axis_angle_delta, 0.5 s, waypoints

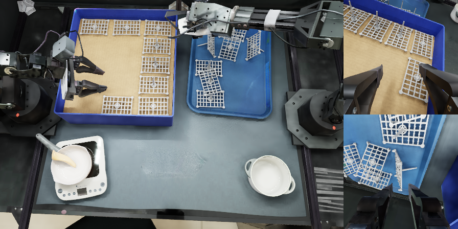R 259 -99 97, 41 -24 -88, 2 97 -26, 28. L 47 214 150, 12 -82 -56, -94 -27 20, 53. Camera -277 -1 813, 32 1 -95, 4 -100 0

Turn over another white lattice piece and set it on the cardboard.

right position: 0.2 -0.2 -1.2; rotation: -1.00 -0.01 0.09 0.4; gripper: 3.0
left position: 0.0 0.0 0.0; rotation: -0.75 -0.61 -0.24 0.1
